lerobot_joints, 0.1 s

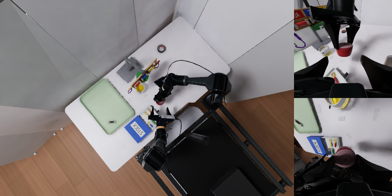R joints 36 103 -69 26 56 26, 235 -28 131, -16 39 -91, -8 -92 -38, 63. L joints -78 100 -16 -42 -60 19, 187 19 126, 71 -60 -37, -69 -71 -16, 95. Camera 179 144 1284, 10 -9 -99, -65 -76 0
{"right_j1.pos": 35.7, "right_j2.pos": 102.8, "right_j3.pos": -68.6, "right_j4.pos": 25.9, "right_j5.pos": 56.4, "right_j6.pos": 26.3, "right_grip.pos": 63, "left_j1.pos": -77.7, "left_j2.pos": 100.3, "left_j3.pos": -16.4, "left_j4.pos": -42.1, "left_j5.pos": -60.4, "left_j6.pos": 18.6, "left_grip.pos": 95}

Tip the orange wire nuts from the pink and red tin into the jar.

{"right_j1.pos": 35.7, "right_j2.pos": 102.8, "right_j3.pos": -68.6, "right_j4.pos": 25.9, "right_j5.pos": 56.5, "right_j6.pos": 26.3, "right_grip.pos": 23, "left_j1.pos": -77.5, "left_j2.pos": 100.1, "left_j3.pos": -16.3, "left_j4.pos": -41.5, "left_j5.pos": -60.4, "left_j6.pos": 18.4, "left_grip.pos": 95}
